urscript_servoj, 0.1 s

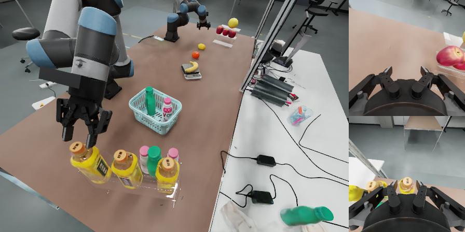R joints -229 -81 91 -141 -111 23, 476 -1012 422, 12 -70 -71, -99 -17 0, 56. L joints -205 -108 145 -109 -53 -134, 319 694 132, 4 65 -76, 97 16 18, 85. Camera 755 -1085 759, -23 59 -78, 90 43 7
servoj([-3.9944, -1.4201, 1.5921, -2.4551, -1.9454, 0.4048]) # right
rq_move(86) # right
servoj([-3.5771, -1.8790, 2.5251, -1.9040, -0.9195, -2.3410]) # left
rq_move(1) # left

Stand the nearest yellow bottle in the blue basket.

servoj([-4.0075, -1.3950, 1.5982, -2.4880, -1.9369, 0.3943]) # right
